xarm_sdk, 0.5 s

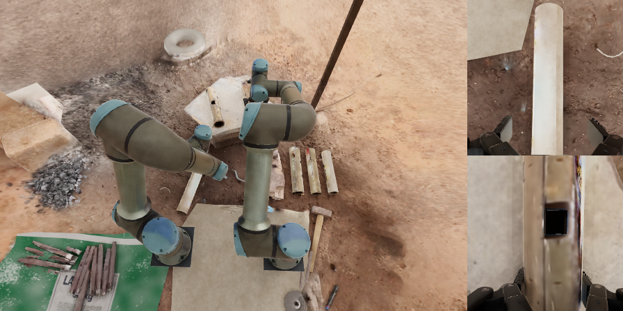R 745 -121 219, 1 0 -100, 25 -97 1, 59. L 385 184 138, -13 22 -97, 24 95 18, 87. Camera -175 -24 1287, 50 1 -87, 3 -100 1
right.set_servo_cartesian([744.6, -120.9, 219.0, 179.6, -0.6, 14.6])
right.set_gripper_position(577)
left.set_servo_cartesian([384.9, 184.1, 138.4, 169.4, -10.2, 167.5])
left.set_gripper_position(849)

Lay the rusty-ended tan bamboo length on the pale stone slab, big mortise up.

right.set_servo_cartesian([744.5, -120.9, 219.2, 179.6, -0.4, 14.6])
right.set_gripper_position(771)
left.set_servo_cartesian([384.3, 185.1, 133.5, 169.5, -10.3, 167.5])
left.set_gripper_position(850)
